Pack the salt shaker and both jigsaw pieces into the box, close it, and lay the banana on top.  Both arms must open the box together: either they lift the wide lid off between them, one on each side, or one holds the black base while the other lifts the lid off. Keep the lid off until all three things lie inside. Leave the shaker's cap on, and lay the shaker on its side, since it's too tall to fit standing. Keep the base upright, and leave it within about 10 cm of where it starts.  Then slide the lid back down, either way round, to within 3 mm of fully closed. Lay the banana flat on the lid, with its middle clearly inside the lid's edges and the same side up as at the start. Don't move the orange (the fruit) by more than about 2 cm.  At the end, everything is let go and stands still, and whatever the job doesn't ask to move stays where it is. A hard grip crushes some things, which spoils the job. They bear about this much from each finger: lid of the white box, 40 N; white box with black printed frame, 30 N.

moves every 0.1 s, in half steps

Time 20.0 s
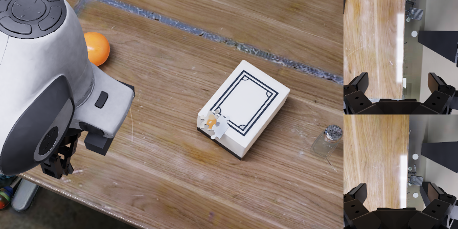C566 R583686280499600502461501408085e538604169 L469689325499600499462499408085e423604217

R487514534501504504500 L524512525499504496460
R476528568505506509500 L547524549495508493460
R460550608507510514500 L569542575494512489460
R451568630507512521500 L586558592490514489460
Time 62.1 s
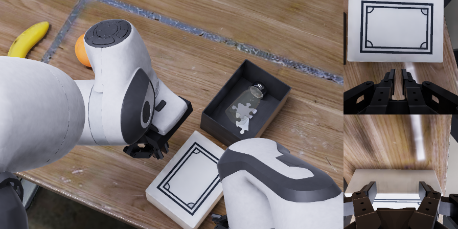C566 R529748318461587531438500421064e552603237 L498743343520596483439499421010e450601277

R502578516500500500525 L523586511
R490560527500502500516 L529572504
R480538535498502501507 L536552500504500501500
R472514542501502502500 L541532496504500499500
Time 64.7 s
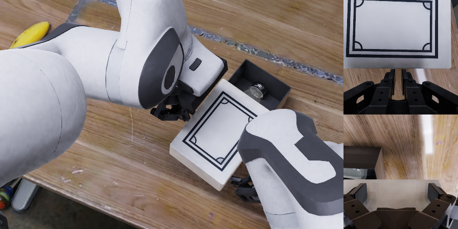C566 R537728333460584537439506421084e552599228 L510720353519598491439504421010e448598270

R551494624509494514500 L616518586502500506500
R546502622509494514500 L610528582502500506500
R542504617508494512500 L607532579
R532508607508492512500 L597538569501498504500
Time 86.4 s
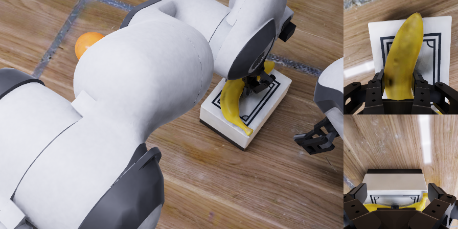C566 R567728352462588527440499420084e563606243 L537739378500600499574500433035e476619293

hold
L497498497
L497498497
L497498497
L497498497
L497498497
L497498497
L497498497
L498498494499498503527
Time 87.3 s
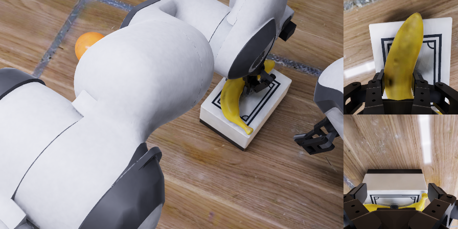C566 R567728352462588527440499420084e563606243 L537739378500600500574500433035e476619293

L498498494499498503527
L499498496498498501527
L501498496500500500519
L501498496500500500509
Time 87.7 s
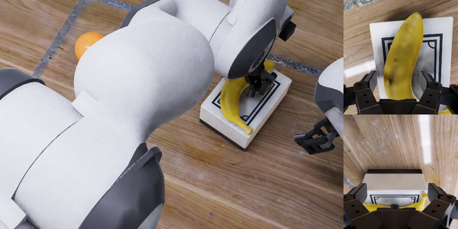C566 R567728352462588527440499420084e563606243 L537739378499600500575500433062e476619293

L501498496
L501498496
L501498496
L501498496
L501498496
L501498496
L501498496
L494464494499498503500
L488432491498496507500
L480402499498496505500
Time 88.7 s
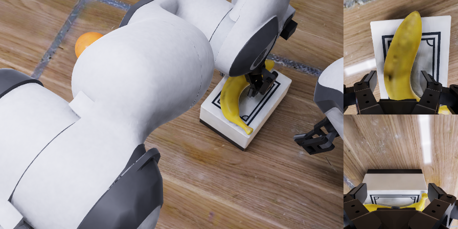C566 R567728352462588527440499420084e563606243 L536735377498600499575501434062e475618292

L475384507
L451384524500500500500
L431392538
L425414540
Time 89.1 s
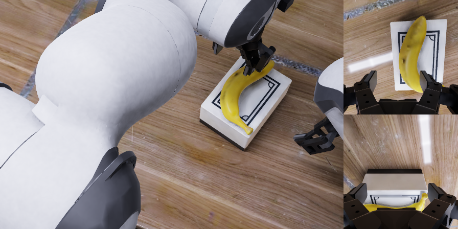C566 R567728352462588527440499420084e563606243 L531719381497600500576502436062e470613289

L427432539497506499500
L458468526499506496500
L490498514498506494500
L508510504499506496500
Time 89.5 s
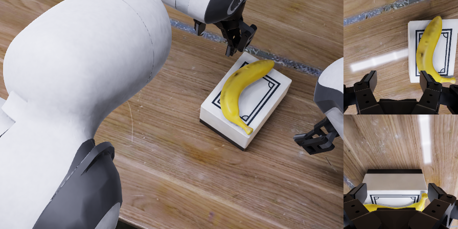C566 R567728352462588527440499420084e563606243 L523712386498600500577502436062e467611288

L514512497499508496500
L513510500499506496500
L509510501499506496500
L508508504499506496500
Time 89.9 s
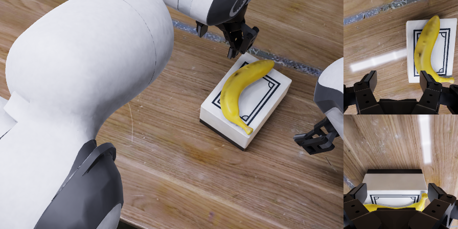C566 R567728352462588527440499420084e563606243 L524713385497600500576502435062e467611288

L506508504499506496500
L506508504499506496500
L506508504499506496500
L506508504499506496500
L506508504499506496500
L506508504
L506506504
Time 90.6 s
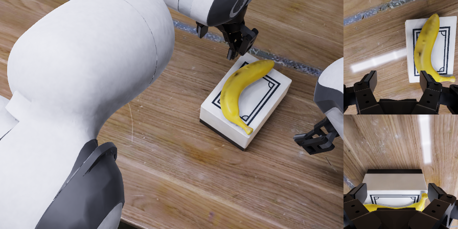C566 R567728352462588527440499420084e563606243 L524714385497600499575501433062e467611289

L506502506
L505500507
L503498508
L502498506
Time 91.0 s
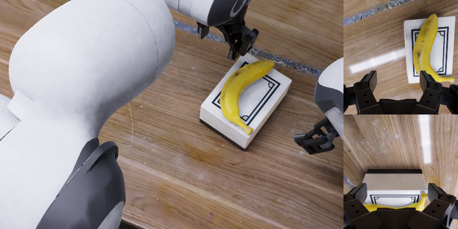C566 R567728352462588527440499420084e563606243 L525714385498600498574500433062e467611289

L502498506
L502498506
L502498506
L502498506
L502500506
L501500504
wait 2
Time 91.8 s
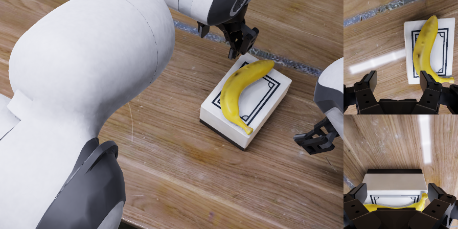C566 R567728352462588527440499420084e563606243 L525714386499600499574500433062e467611289

hold
hold
hold
hold
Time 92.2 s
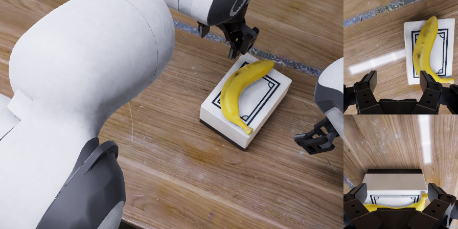C566 R567728352462588527440499420084e563606243 L525714386499600499574500433062e467611289

hold
hold
hold
hold
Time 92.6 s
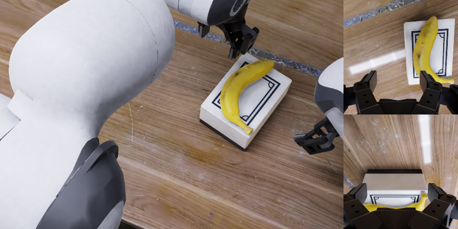C566 R567728352462588527440499420084e563606243 L525714386499600499574500433062e467612289

hold
hold
hold
hold
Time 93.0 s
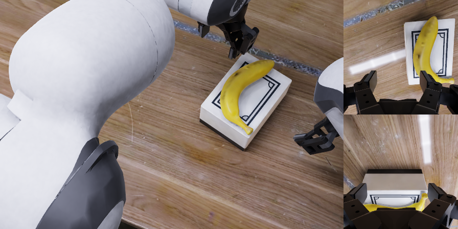C566 R567728352462588527440499420084e563606243 L525714386499600499574500433062e467612289

done
